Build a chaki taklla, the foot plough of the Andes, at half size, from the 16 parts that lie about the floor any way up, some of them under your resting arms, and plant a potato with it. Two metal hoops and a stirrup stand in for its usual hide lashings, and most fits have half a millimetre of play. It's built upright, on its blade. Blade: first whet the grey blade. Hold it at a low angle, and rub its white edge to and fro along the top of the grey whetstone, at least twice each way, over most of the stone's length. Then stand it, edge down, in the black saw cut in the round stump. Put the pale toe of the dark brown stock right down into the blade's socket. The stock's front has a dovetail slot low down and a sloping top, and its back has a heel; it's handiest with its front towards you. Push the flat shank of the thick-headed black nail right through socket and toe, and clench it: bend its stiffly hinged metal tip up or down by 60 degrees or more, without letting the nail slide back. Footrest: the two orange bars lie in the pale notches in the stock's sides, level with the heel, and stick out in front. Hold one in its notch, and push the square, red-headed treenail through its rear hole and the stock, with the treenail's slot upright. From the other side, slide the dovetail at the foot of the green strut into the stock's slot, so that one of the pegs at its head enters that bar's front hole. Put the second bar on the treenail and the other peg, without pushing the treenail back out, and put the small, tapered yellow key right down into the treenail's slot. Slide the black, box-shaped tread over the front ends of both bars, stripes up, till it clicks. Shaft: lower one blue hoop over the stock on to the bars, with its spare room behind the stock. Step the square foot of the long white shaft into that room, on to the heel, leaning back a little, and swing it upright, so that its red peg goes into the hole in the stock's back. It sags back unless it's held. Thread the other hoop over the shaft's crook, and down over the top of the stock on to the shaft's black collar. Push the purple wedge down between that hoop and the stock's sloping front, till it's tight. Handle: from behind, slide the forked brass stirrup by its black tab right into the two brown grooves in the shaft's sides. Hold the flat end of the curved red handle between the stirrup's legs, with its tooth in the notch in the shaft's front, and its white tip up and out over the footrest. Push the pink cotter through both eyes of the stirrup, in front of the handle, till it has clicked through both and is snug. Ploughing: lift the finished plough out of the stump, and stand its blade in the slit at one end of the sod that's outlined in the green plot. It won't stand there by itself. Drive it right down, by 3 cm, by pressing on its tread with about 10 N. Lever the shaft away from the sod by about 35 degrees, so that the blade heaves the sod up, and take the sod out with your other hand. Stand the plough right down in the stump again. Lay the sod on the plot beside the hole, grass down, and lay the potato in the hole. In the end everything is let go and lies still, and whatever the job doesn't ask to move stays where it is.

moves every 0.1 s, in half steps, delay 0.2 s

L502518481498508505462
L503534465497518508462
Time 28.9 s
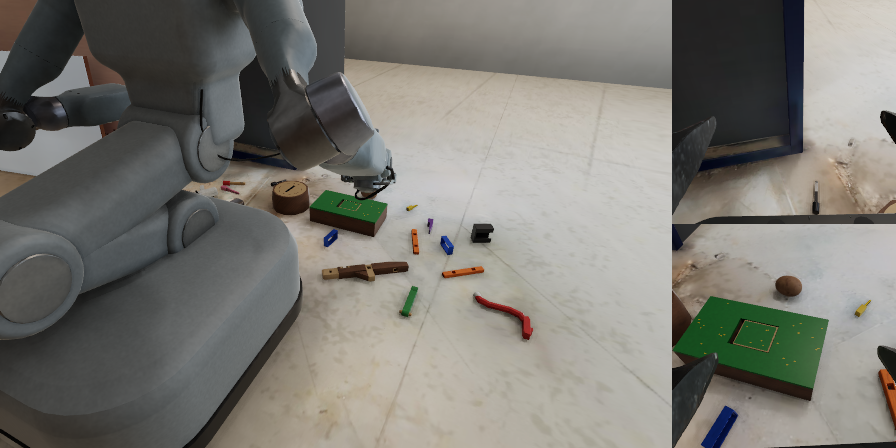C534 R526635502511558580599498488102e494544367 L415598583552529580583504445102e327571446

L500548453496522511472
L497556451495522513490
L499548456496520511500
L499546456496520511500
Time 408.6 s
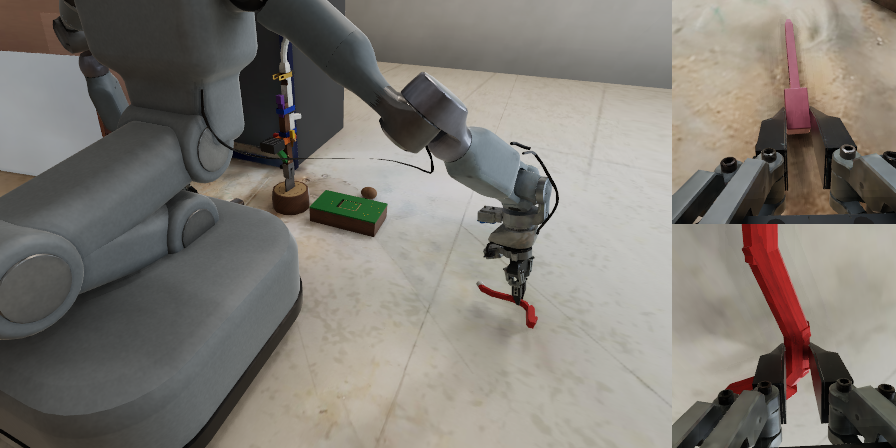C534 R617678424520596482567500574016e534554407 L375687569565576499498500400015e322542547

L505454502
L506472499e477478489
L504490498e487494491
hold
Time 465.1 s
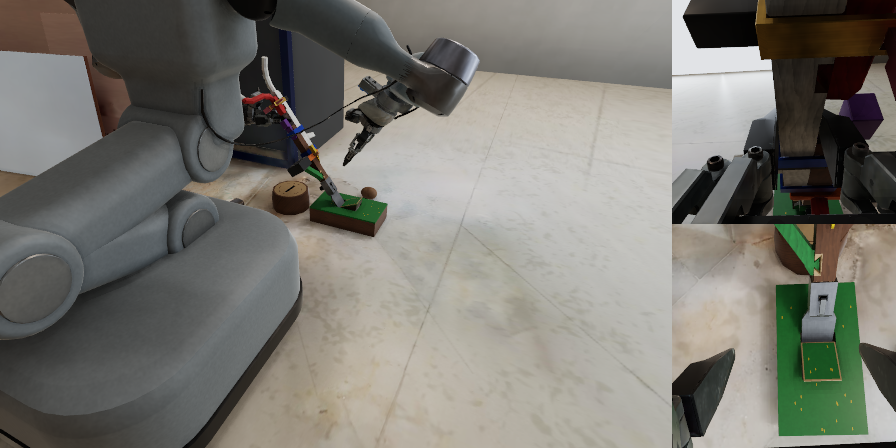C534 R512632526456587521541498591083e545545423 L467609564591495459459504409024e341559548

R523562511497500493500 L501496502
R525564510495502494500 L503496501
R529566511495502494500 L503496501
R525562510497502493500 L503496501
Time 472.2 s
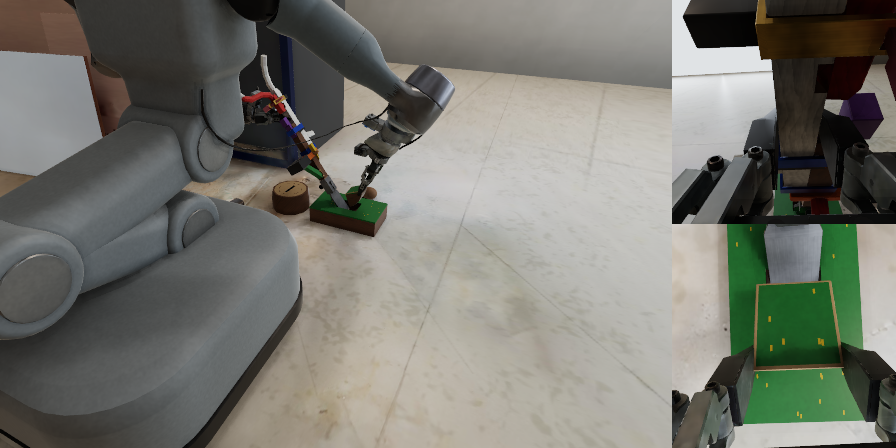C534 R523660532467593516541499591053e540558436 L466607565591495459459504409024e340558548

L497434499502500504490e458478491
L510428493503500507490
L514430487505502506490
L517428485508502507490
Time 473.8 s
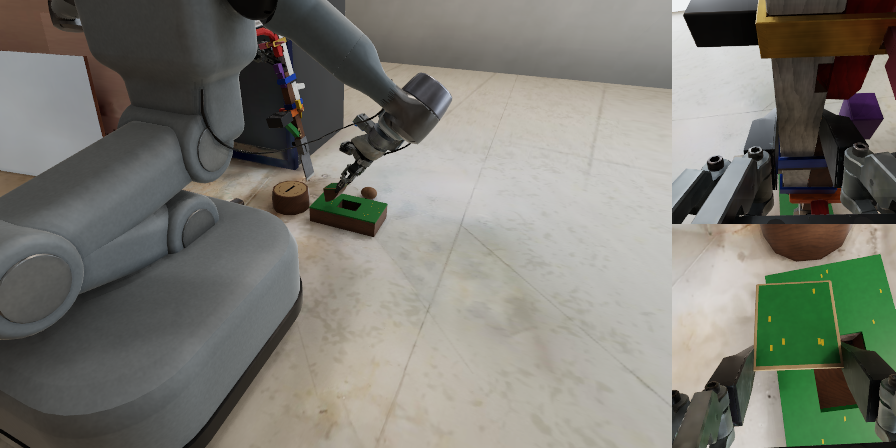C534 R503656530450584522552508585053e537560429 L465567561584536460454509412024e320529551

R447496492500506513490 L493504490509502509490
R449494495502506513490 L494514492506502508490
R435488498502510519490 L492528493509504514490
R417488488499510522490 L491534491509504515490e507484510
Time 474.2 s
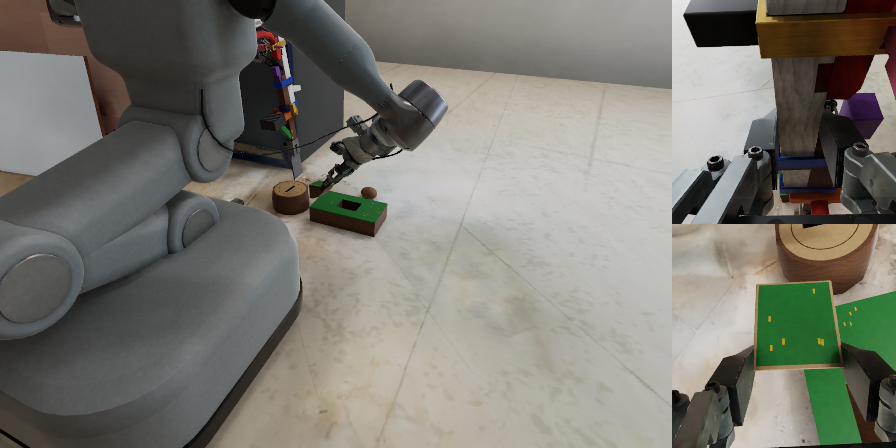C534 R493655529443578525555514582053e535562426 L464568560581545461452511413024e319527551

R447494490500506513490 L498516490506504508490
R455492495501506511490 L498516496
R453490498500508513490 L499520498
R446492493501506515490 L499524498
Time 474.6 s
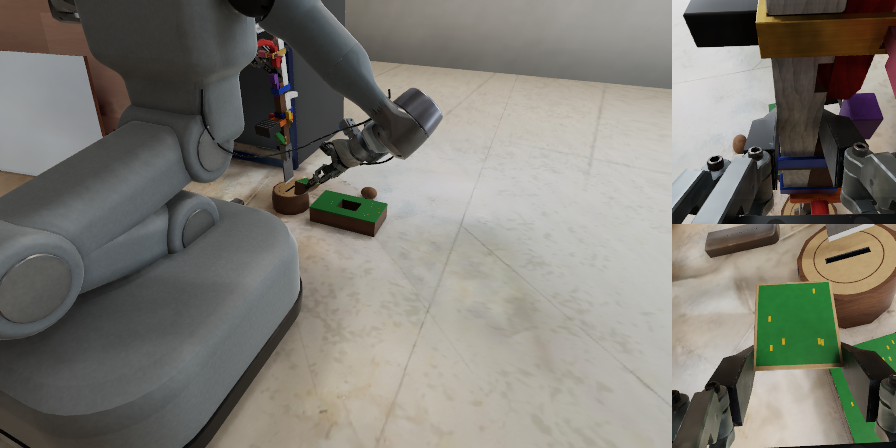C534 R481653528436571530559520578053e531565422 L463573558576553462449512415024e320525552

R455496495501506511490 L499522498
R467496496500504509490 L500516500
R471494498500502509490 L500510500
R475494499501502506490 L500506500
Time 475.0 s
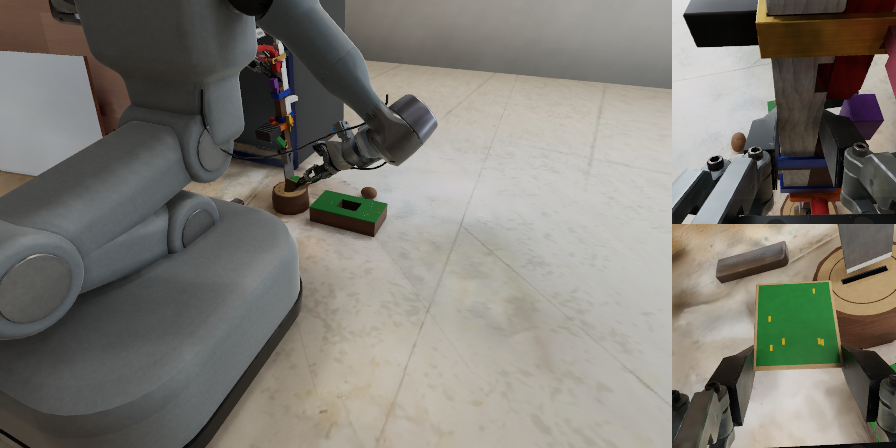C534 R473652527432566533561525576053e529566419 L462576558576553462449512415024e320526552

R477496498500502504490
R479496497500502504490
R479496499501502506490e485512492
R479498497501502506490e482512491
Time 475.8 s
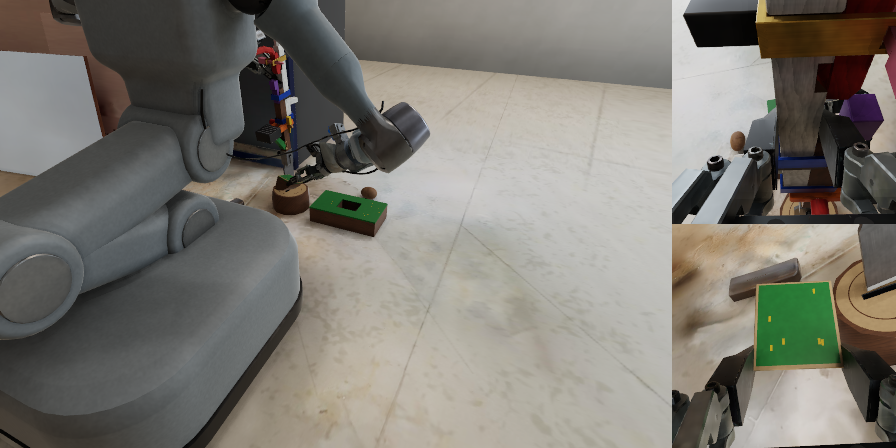C534 R467651526429561535561529574053e526569417 L462577558576553462449512415024e321526552

R493498499
R493498499
R496500500
hold
hold
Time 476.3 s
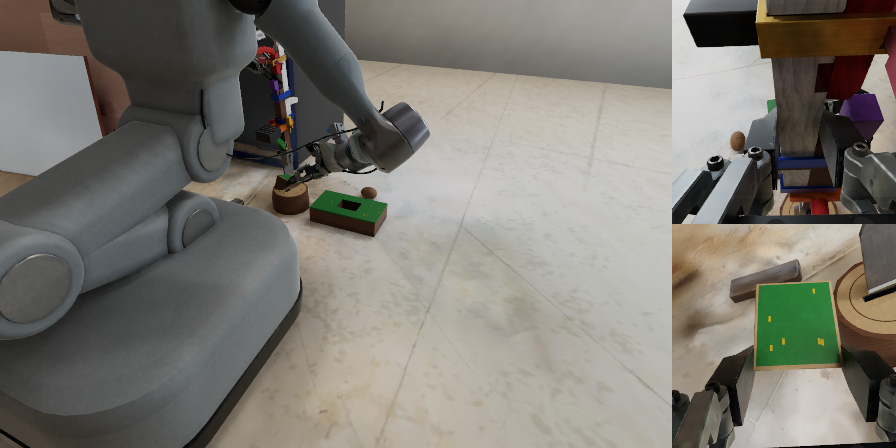C534 R466651526429561535561529574053e526569417 L462578558576553462449512415024e321526552

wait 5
L497504499
L494510501502500499490
L492514502
L492510502
L496508500
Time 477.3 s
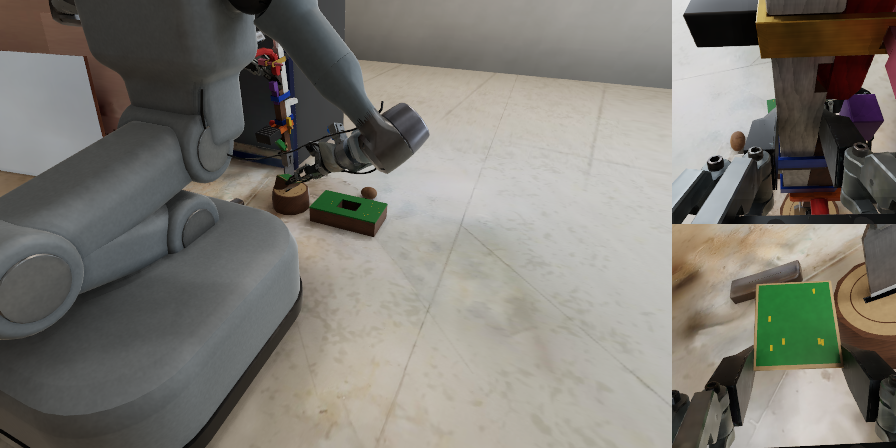C534 R466651526429561535561529574053e525569417 L462579558576553462449513415024e320526552

L498508501
L498508501
L497508499
L494506496
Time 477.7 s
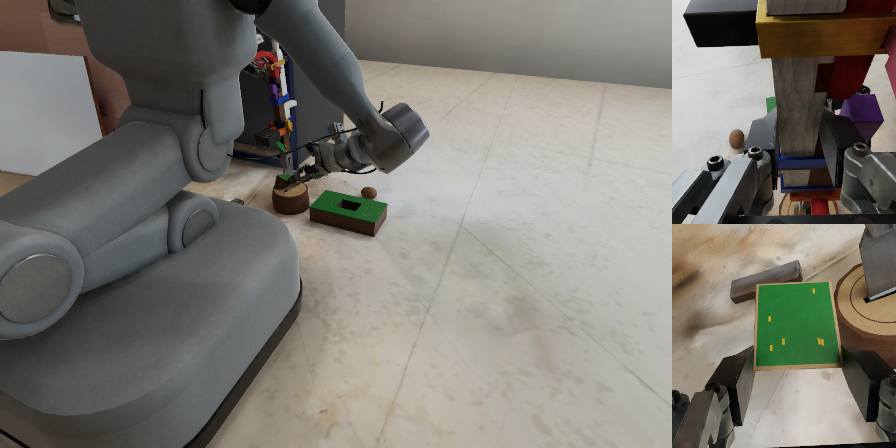C534 R466651526429561535561529574053e525569417 L461580558576553462449513415024e320527551

L491502491
L495500498497500504490
L503500507
L506500513496500502490
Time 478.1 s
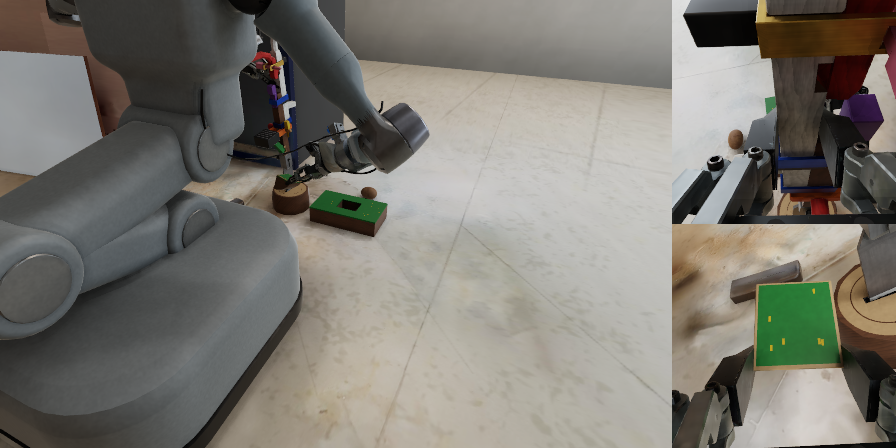C534 R466651526429561535561529574053e525569417 L460581557576553462449512415024e319527551

L503500512
L505500511496498502490
L508500512
L509500514496500502490
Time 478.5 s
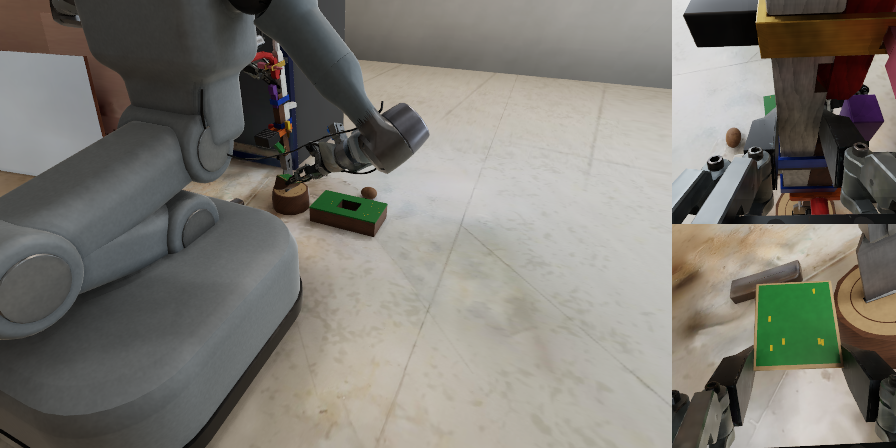C534 R466651526429561535561529574053e525569417 L461581559575553461449510415024e321527552

L507500514495500503490
L507500514
L503500512
L502500510497500504490
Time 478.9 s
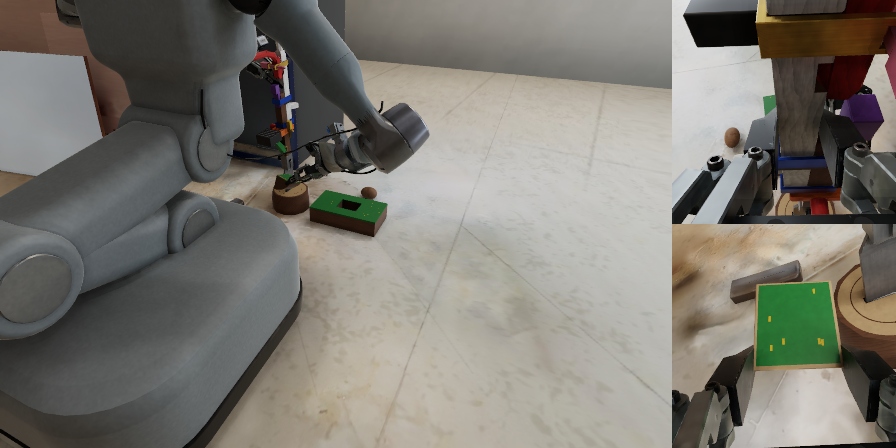C534 R466651526429561535561529574053e525569417 L463582561575553460449508415024e324528554

L505500511495500504490
L509502514
L507504514496498502490
L502502510
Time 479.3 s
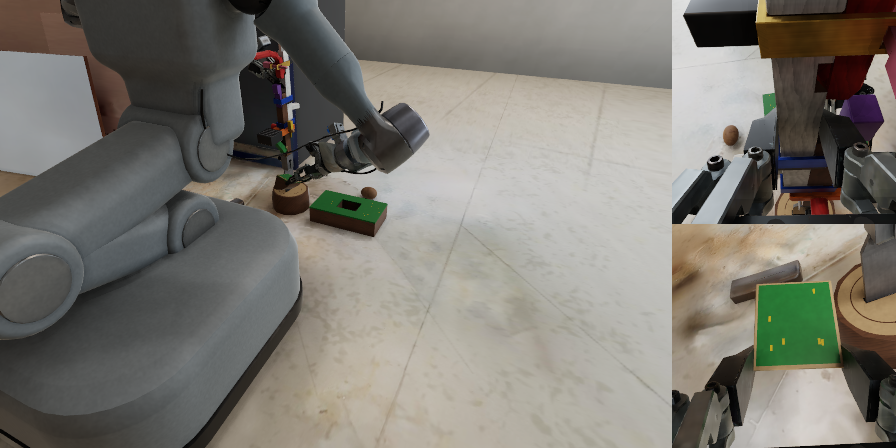C534 R466651526429561535561529574053e525569417 L464583563574553459448505414024e326528555

L500504504
L501508502
L500512500
L498514501
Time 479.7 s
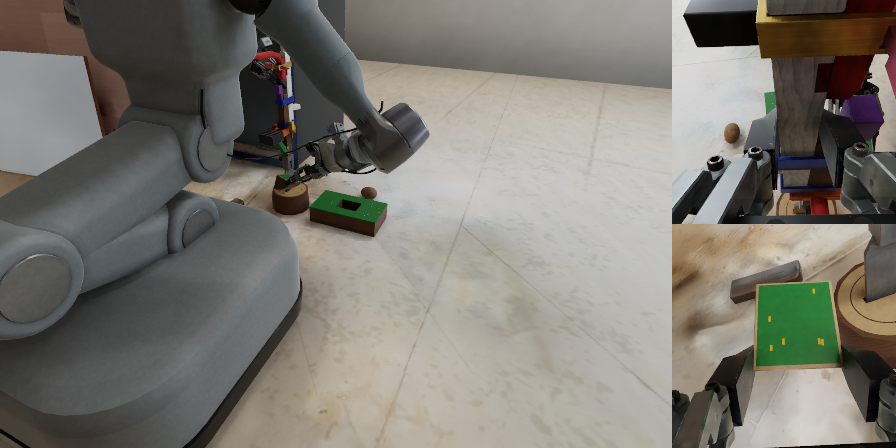C534 R466651526429561535561529574053e525569417 L465584565574553458449504414024e327529556

L498510501
L500510500
L500512500
L500512500
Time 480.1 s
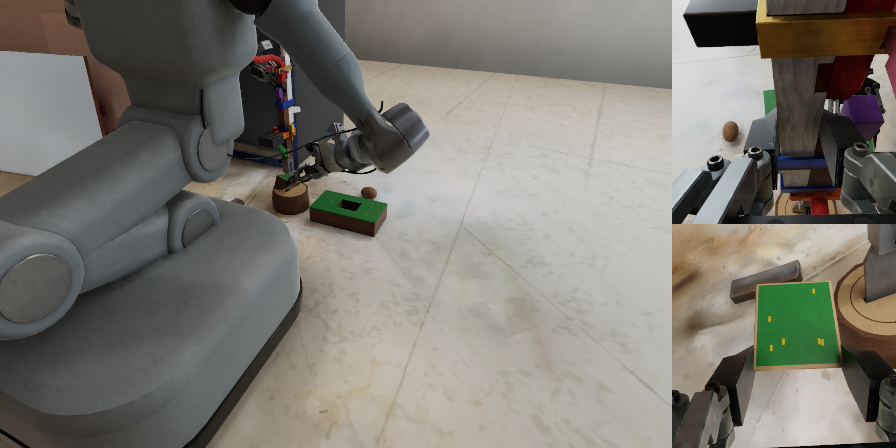C534 R466651526429561535561529574053e525569417 L465586565574553458449504414024e327530556

L500512500
L501512502
L498510501
L498510501
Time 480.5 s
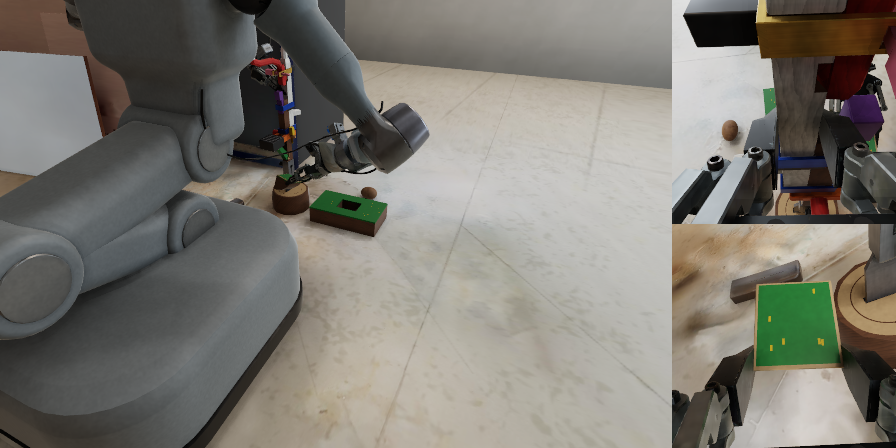C534 R466651526429561535561529574053e525569417 L465589565574553458449504414024e328530556

L498512501e504496505
L499512503e504494505
L501508502
L499512503
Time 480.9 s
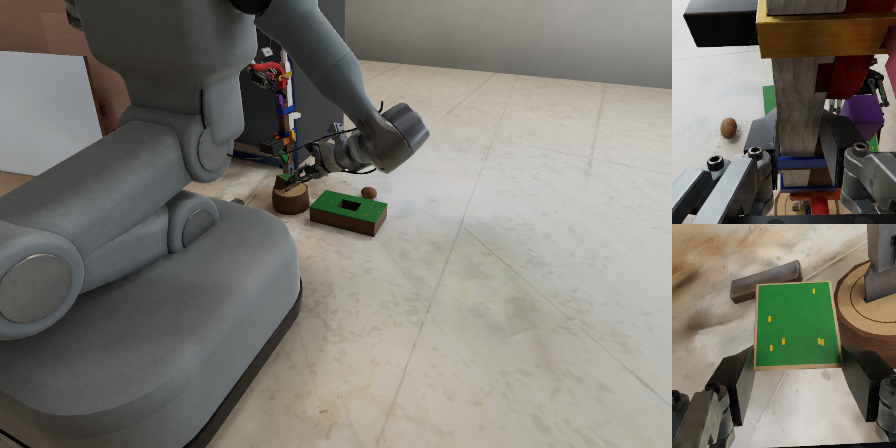C534 R466651526429561535561529574053e525569417 L464591565574553458449504414024e328531556

L498512501
L496516502497500504490
L496520502494500510490
L494520501495500509490
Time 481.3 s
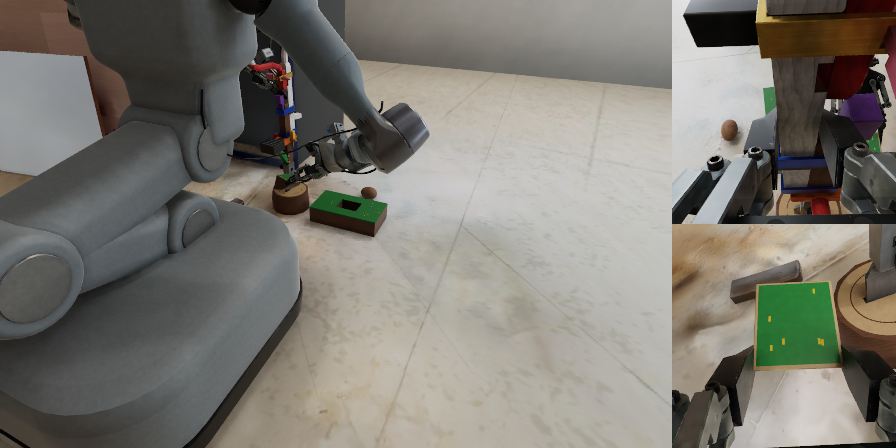C534 R466651526429561535561529574053e525569417 L465591565574552458449504414024e329531557

L500500500500500500490
L500500500
hold
hold
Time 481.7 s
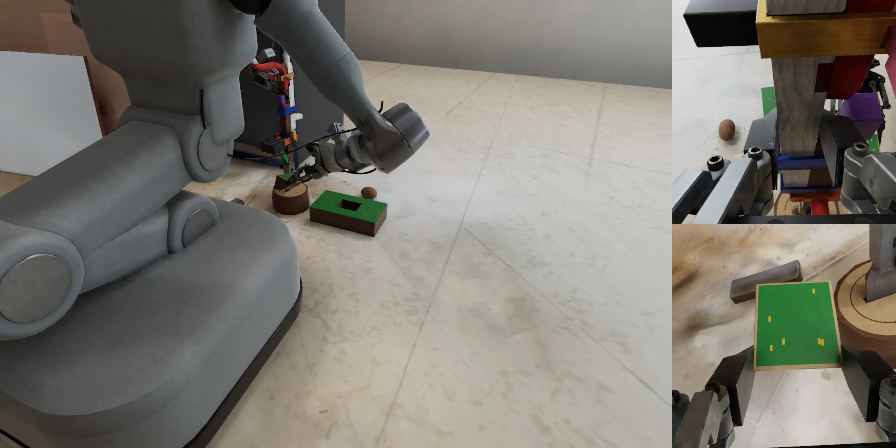C534 R466651526429561535561529574053e525569417 L466592565573552457448502414024e330531557

hold
L498504501499500503515
L498504501499500503515
L498502501501500502513
L496504502501500502505
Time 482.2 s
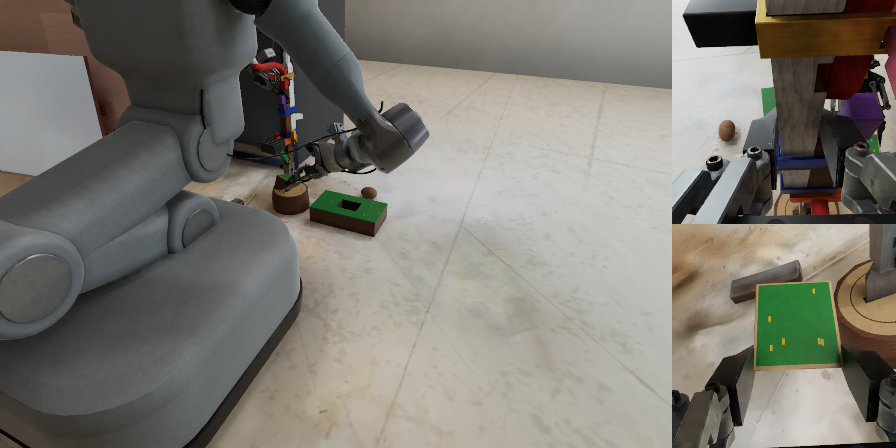C534 R466651526429561535561529574053e525569417 L466592565573552457448502415029e331531557

L496504502
L496504500
L496504500
L496504500
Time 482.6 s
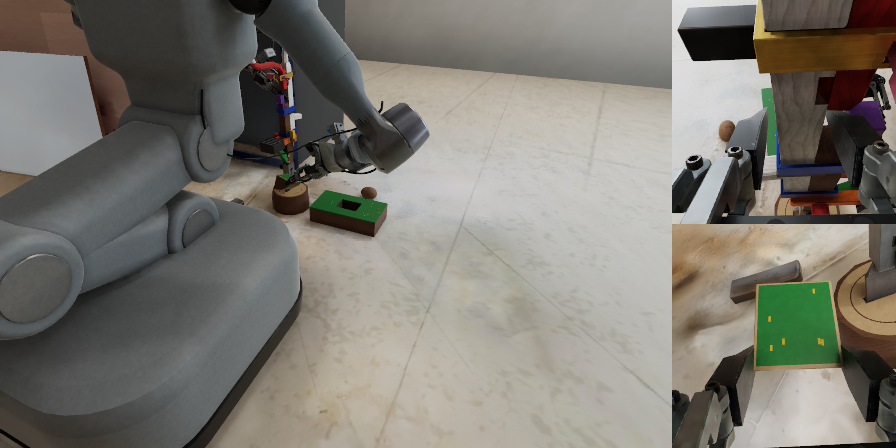C534 R466651526429561535561529574053e525569417 L466591565573552457448502415038e331531558

R473492490502500499490 L480492509499492503500
R448484478506496499490 L464482517499486503500
R429476472511492499490 L466480516500482500500
R432478473510494498490 L476484505502480499500
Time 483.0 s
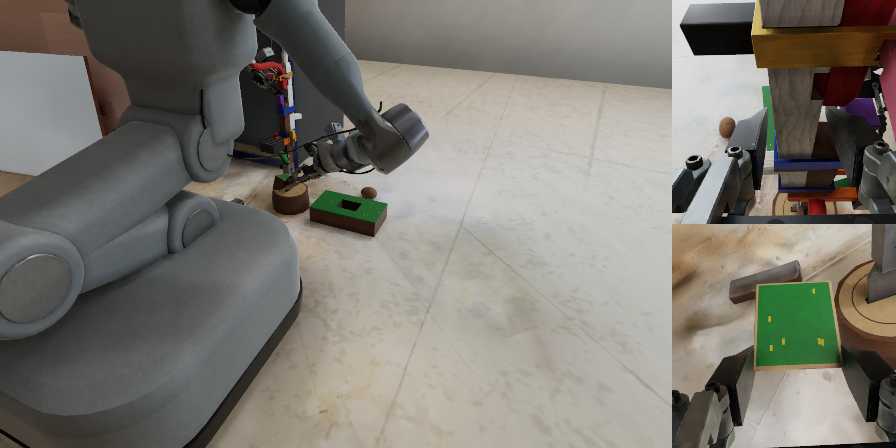C534 R463650525429561536561527574053e525569416 L464590566574553459451501413038e328530556

R430476473510494498490 L477488498500480500500
R456482481506496499490 L486492493498490501500
R455480488506494499490 L476504487503494505540
R444478493510494498490 L459512484505492511540
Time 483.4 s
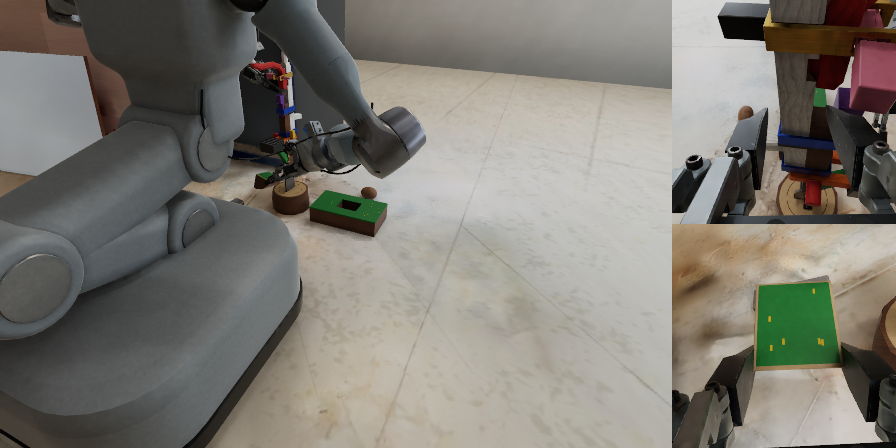C534 R450646521429560537559521578053e523569411 L458587569580553470464502407038e318526550

R424472489511492499490 L449516480506490513529
R447480490507494501490 L469512481503494507511
R453478503509496500490 L467520476502502510500
R444476513512494497490 L450530475506504517500
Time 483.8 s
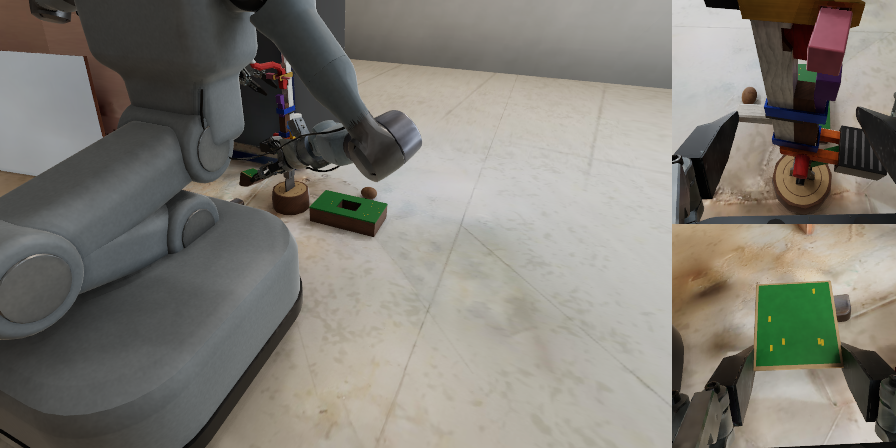C534 R439642519428558538556516582053e520570409 L451588567578558477469504405077e312523545

R424468512513492498490 L439534474507502519500
R451476510508494498490 L464518479505502511500
R458478518508494498490 L463520478506504513500
R453476531512494497490 L449526476508504516500
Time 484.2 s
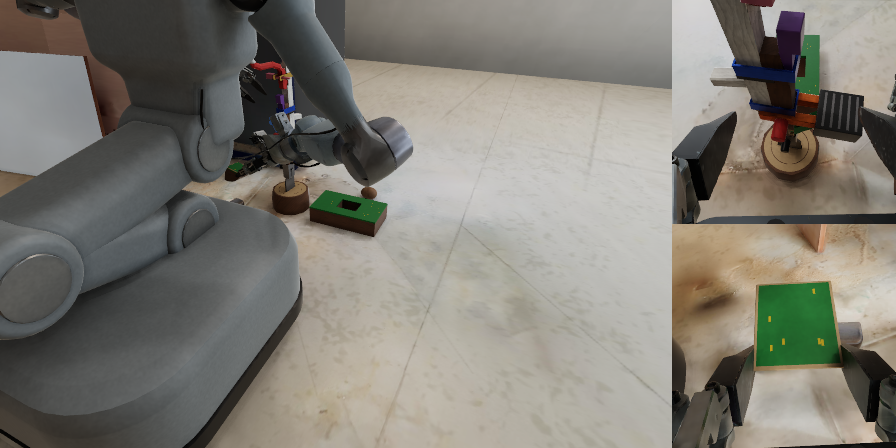C534 R428638521428557539553509584053e517573411 L442593563572566479468505405079e307520541

R436466537513492500490 L440530471507504519500
R460478523509494500490 L462520480503502512500
R467480529508496498490 L463520478505502511500
R462482538509494496490 L444530475509504518500
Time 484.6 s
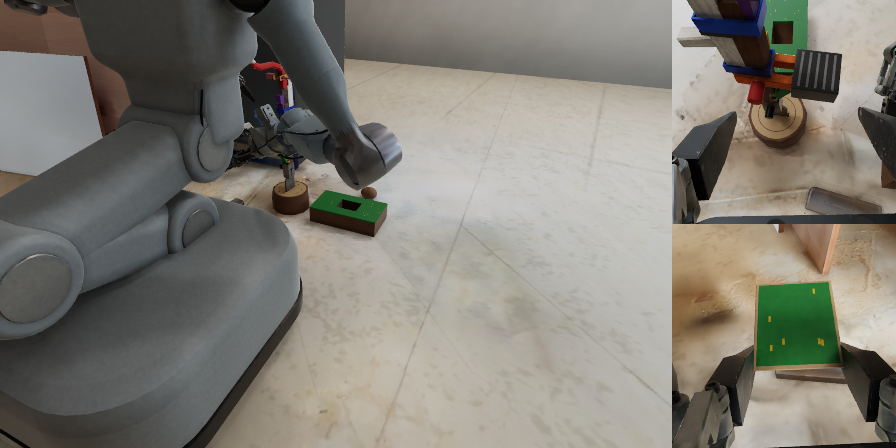C534 R419634526427555540549502587053e513578417 L433598559564575481465506407079e303517537

R455472546513494498490 L439532469507504519500
R468482535510496498490e478522533 L442530470507504519500
R475488527506496499490 L439532469508502521500
R480490523504496500490 L441530468509504518500
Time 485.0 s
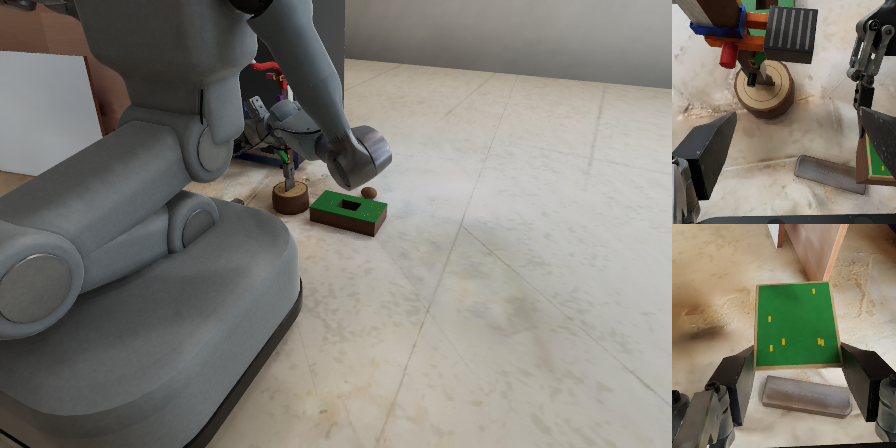C534 R411629535427554542546494589053e510582424 L421604555553584485462508408079e300515532

R492496515 L440530466509504518500
R497500504 L437532465507502519500
L441532464507504519500
L465520477503502512500
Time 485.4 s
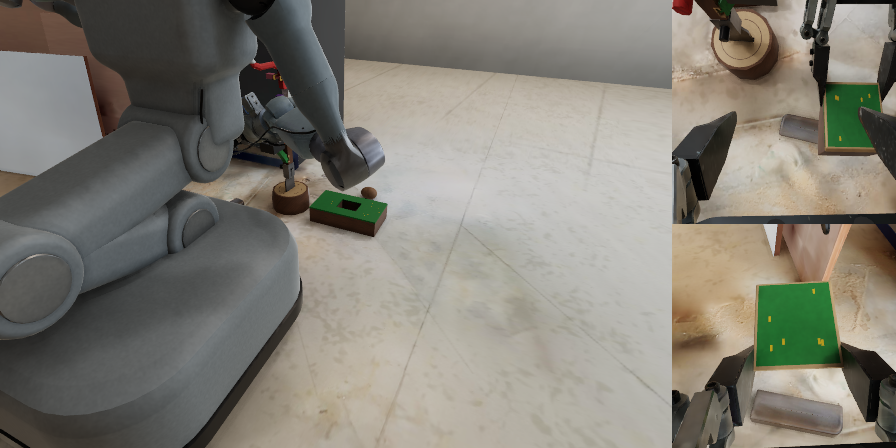C534 R408628538426553542545492589053e508584427 L410609551543590490459509409079e297512527

L475520479500502509500
L468526484502502510500
L466526480502500510500
L474522483502500510500
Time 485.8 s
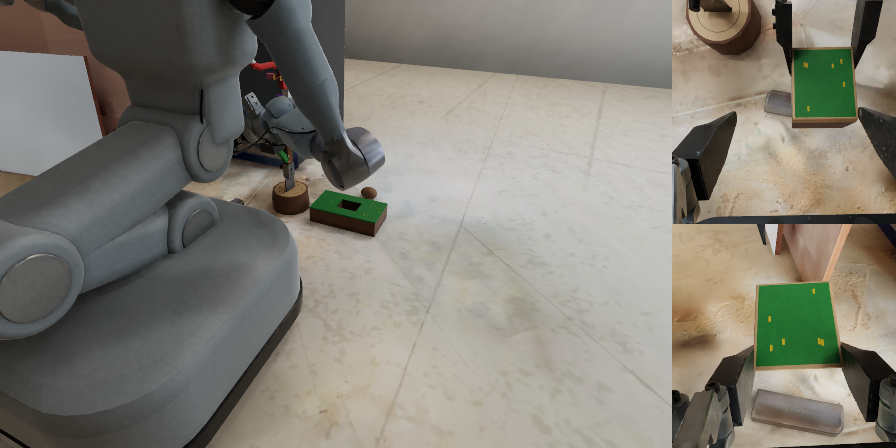C534 R408628538426553542545492589053e508584427 L402614546534594493456509411079e295511524

L480518485502502508500
L490516489
L497518493
L498518496
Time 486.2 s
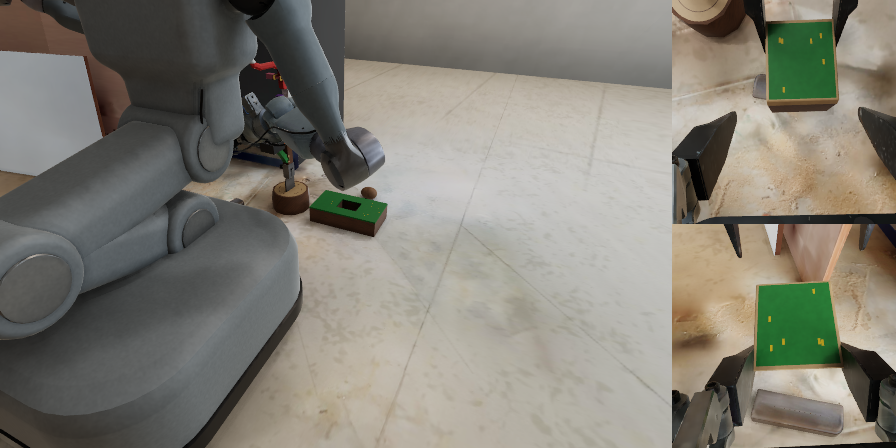C534 R408628538426553542545492589053e508584427 L399617544529595494455509411079e295511524

L496518497
L498518496
L498518496
L496512497
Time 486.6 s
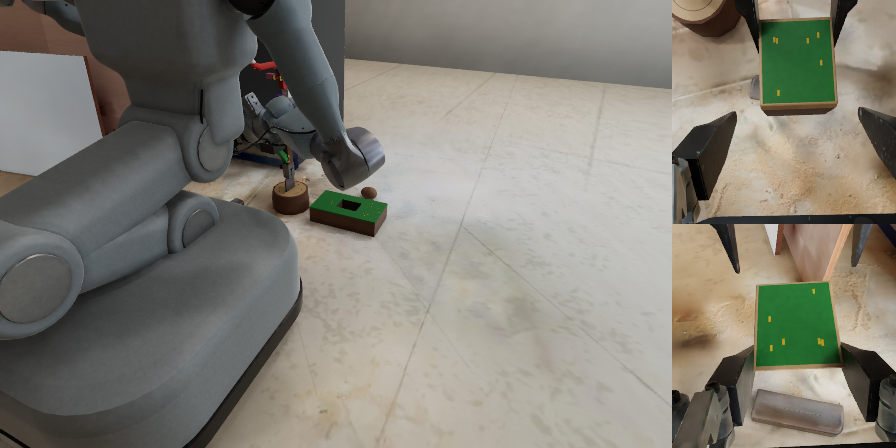C534 R408628538426553542545492589053e508584427 L399620544529595494455509411079e295511525

L495506498
L495504498
L495504498
L495504498
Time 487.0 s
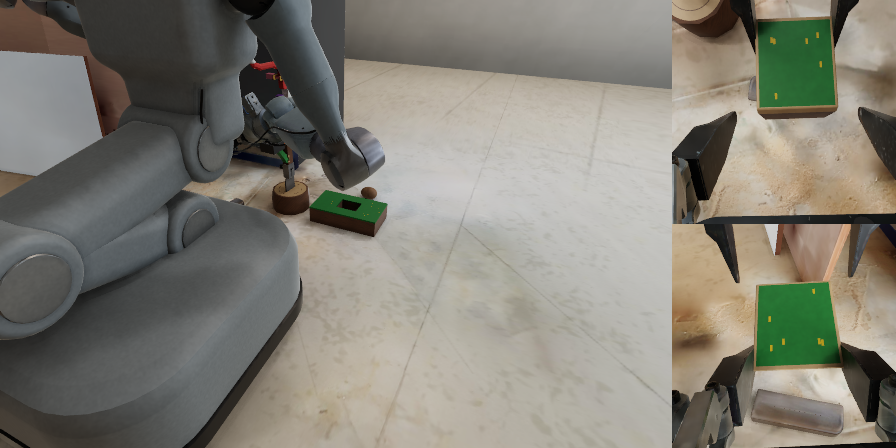C534 R408628538426553542545492589053e508584427 L399621544529595494455508411079e296512526

L496504500
L496504500
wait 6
L504516498501500502494
L508530498502500504494
L509532496501500502495
L504518498
L502514499
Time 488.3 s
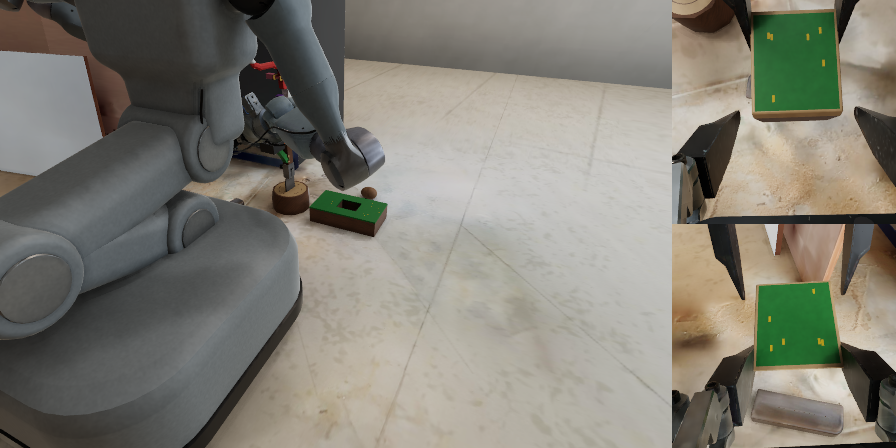C534 R408628538426553542545492589053e508584427 L400625544528596495455509411074e297514528

L506514499
L505516497
L504514498
L504512498
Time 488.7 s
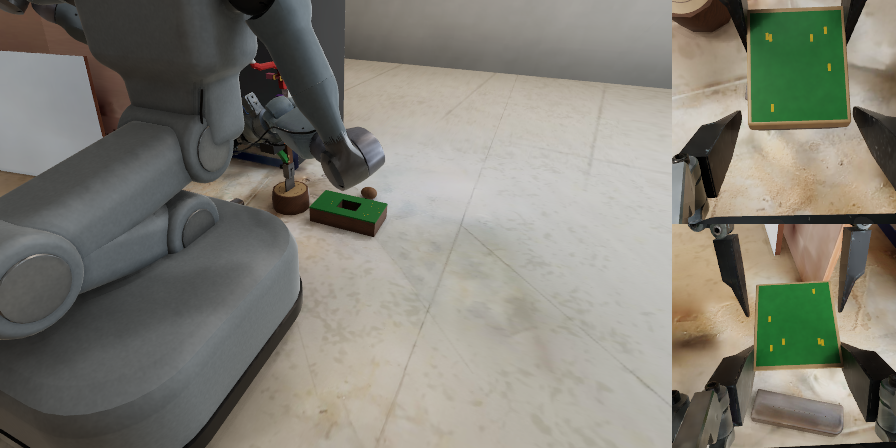C534 R408628538426553542545492589053e508584427 L401629543528596495455509411073e299516530

L504514498
L504514498
L504508498498500501460
L502502499498500501460
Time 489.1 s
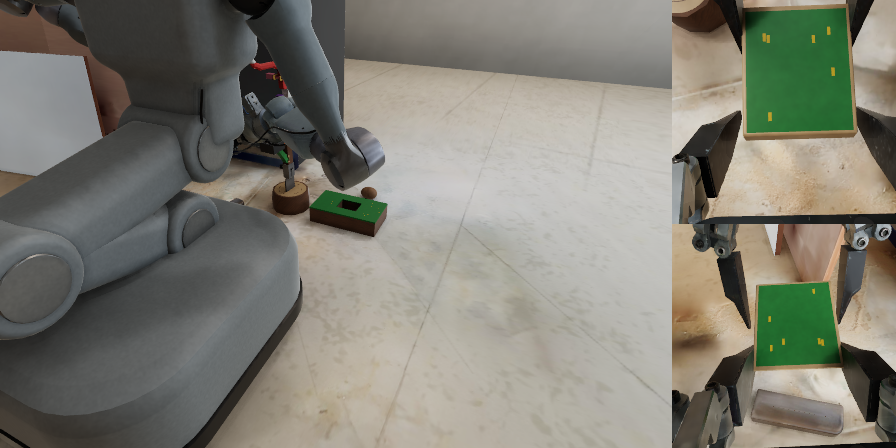C534 R408628538426553542545492589053e508584427 L401631543528596495455509411073e300517531

L502500499500500500460
L502498499500500500460
L502498499500500500460
L502498499500500500460
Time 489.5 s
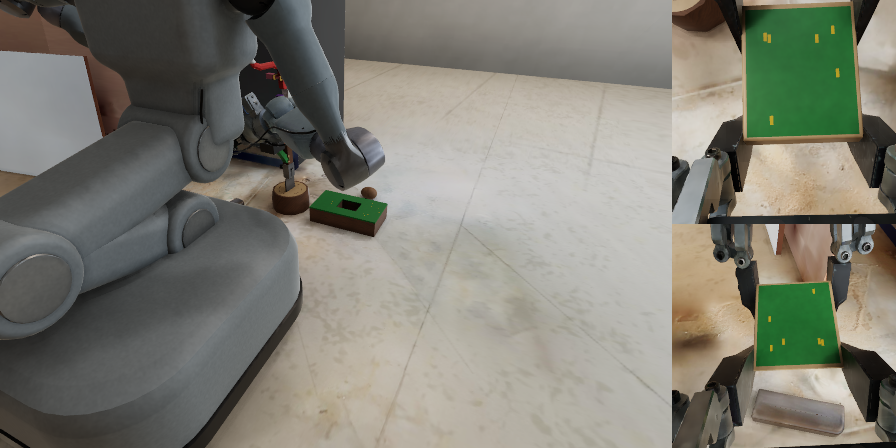C534 R408628538426553541544492589053e508584427 L401632543527596495455508411053e300518532

hold
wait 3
R501500502500500500520
R501500502500500500520
R501500502500500500517
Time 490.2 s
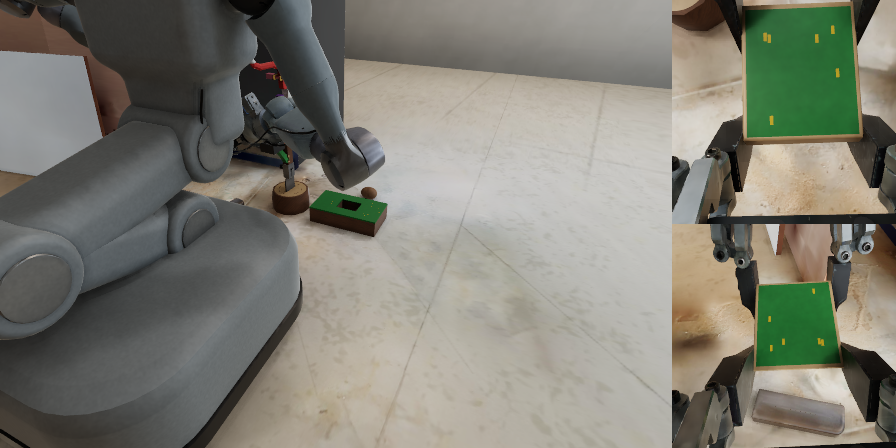C534 R408628538426553541544492589053e508584427 L401632543527596495455508411053e300518532

R499500498500500500506
hold
hold
hold
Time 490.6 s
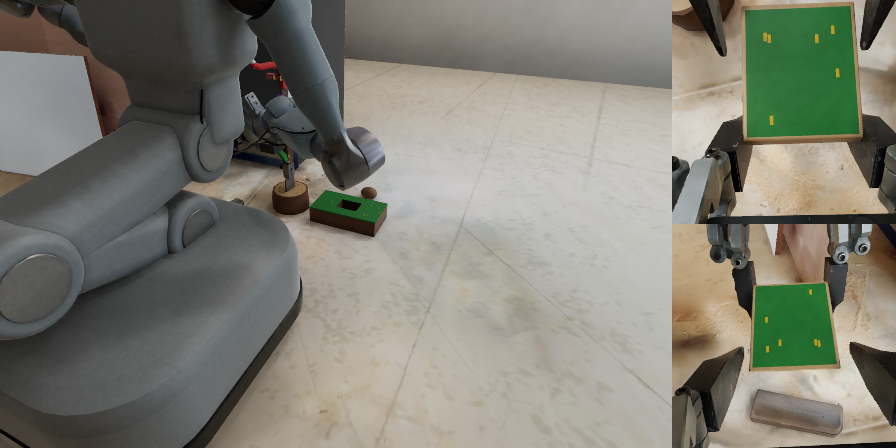C534 R408628538426553542545492589072e508584427 L401632543527596495455508411053e300518532

R510494493
R520486486
R532480483
R533476480
R529478482
R524482484
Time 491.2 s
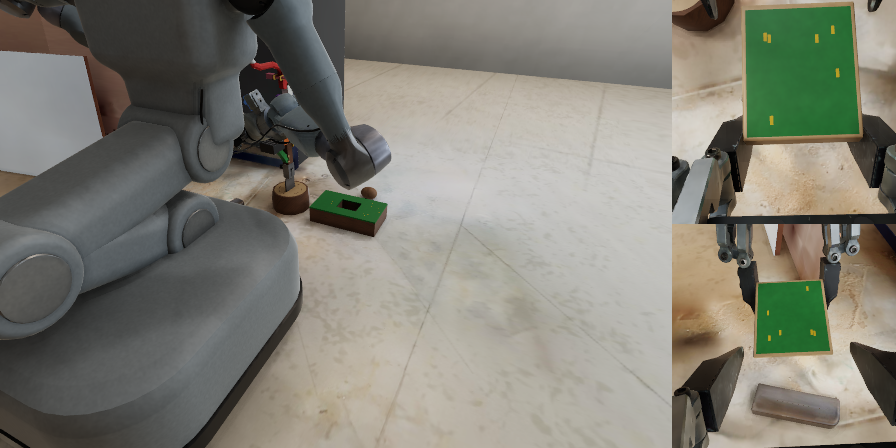C534 R413625536426553542545492589072e511582425 L401632543527596495455508411053e300518532

R513490490
R505496496
R500500496
R500502496
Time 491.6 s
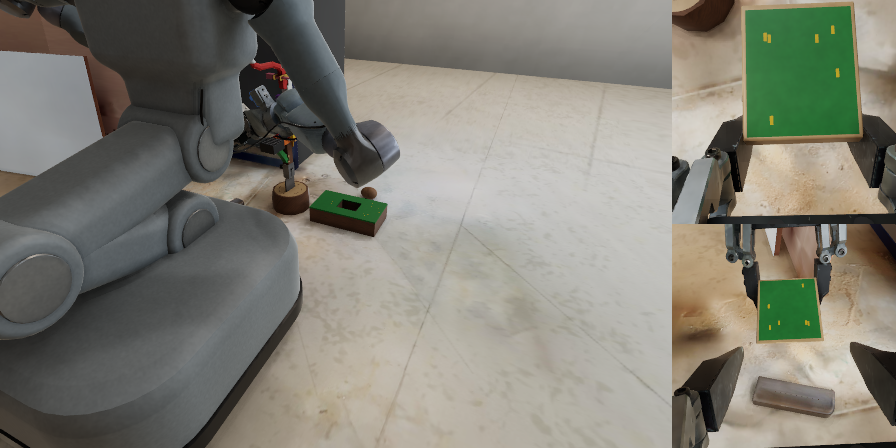C534 R417622534426553542545491589072e514579422 L401632543527596495455508411053e300518532

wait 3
R524486491492504502506 L515504495505504491490
R549470486484508503506 L531506490508508485490
R563462488481508502500 L528510480508510485490
R561460489482508504500 L530510479509510482490
R562460491484510503500 L531510477509510482490
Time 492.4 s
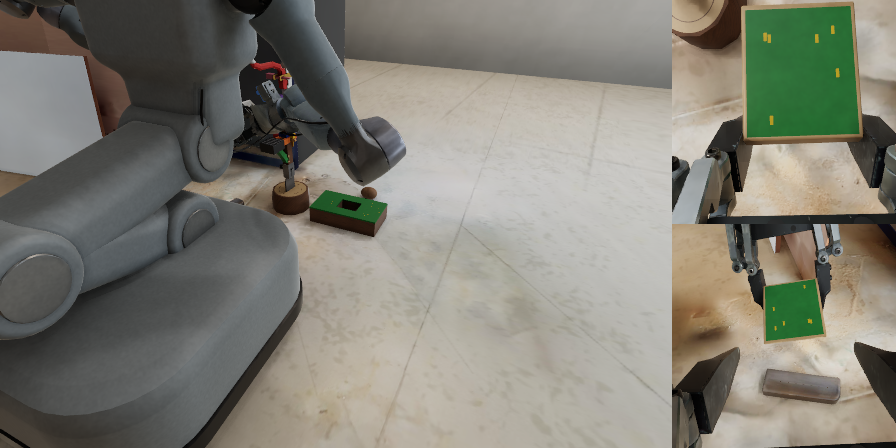C534 R424618531427556539548502588077e517576419 L407632542536593499452518414053e300518532

R539476493490506502500 L514510482505504491490
R538476491490506502500 L516510483505504491490
R550468485484508503500 L528508485510508484490
R566462489483510501500e545458492 L532510478509510482490
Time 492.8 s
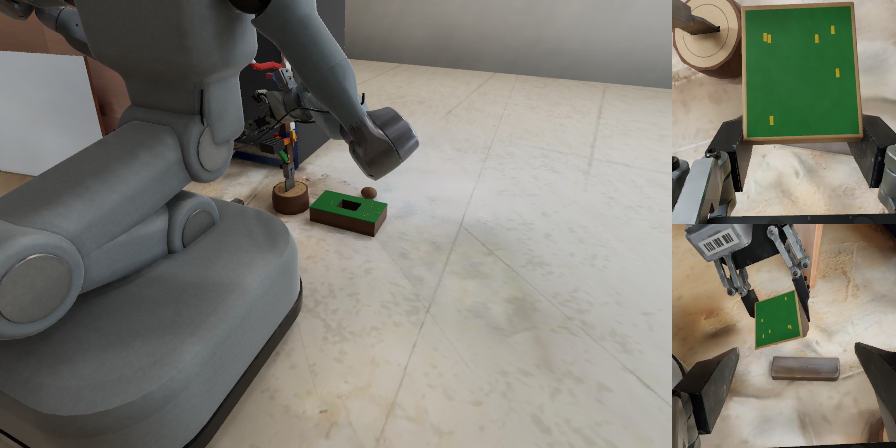C534 R433612529427557537552511585078e522572417 L412633540544590502450527417053e300519531

R539476495489506501500e538464500 L515512484505506491490
R542478496489506501500 L516512486506506490490
R551468487484506503500 L527510487510508484490
R566464489483508501500 L532514478508510483490
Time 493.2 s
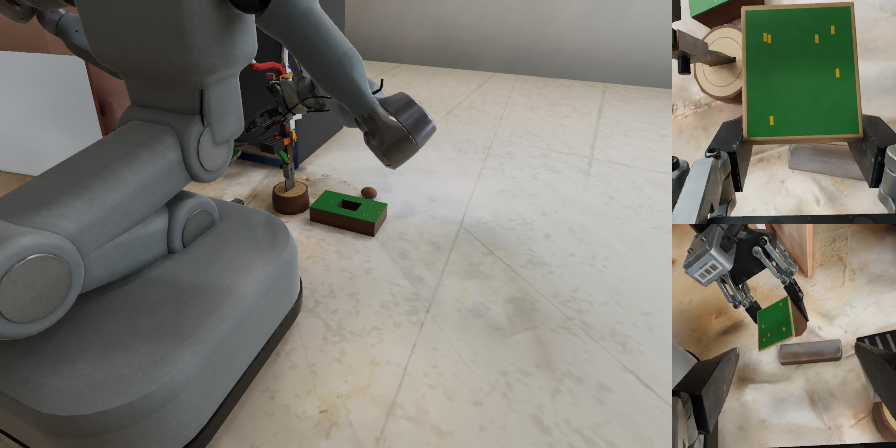C534 R442606526427559535556522580078e529565415 L419633537554584505449538423053e301521532

R541476494489506501500 L516512486505506491490
R543482493488506499500 L514512487506506490490
R548470484482508504500e553408499 L526510485510508484490
R567468488482510500500 L530514479509510482490
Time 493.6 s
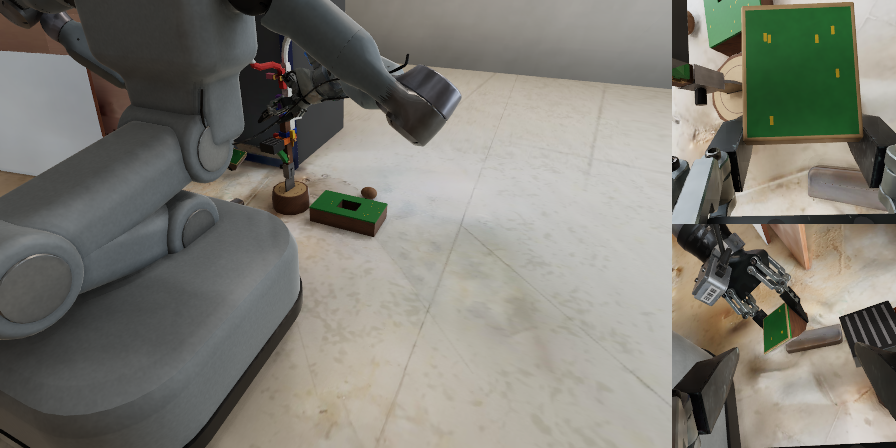C534 R452600523427561532559532574078e538553415 L425634535563577507449548428053e302525533

R543484493491506500500 L516512486505506491490
R544486490489506501500 L515514489505504491490
R554474483480508505500e524422495 L527510487510508484490
R571470486479510503500e526404494 L530514479509510482490e525528519
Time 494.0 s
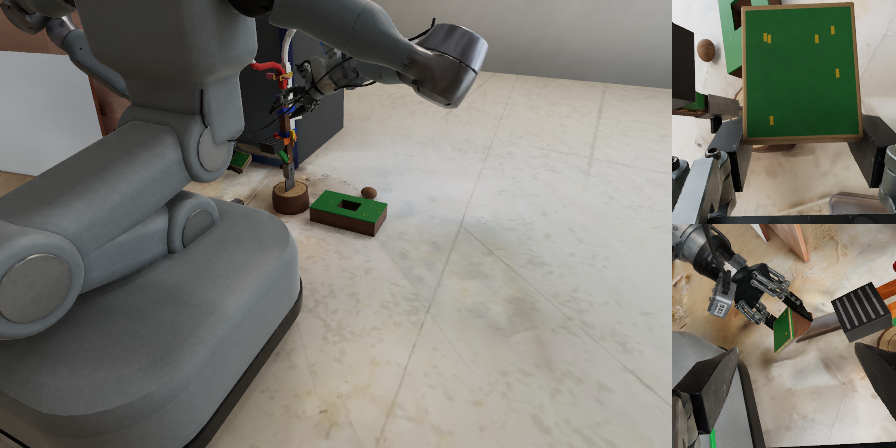C534 R462594519427562528561543566078e547535414 L432635532573568508452559435053e305529535

R545486492489506501500 L514512487506506490490e518516514
R544492486486508504500 L520510486508508489490
R553486473477512508500 L534506484513510481490
R559492479478514506500 L530512479509510482490
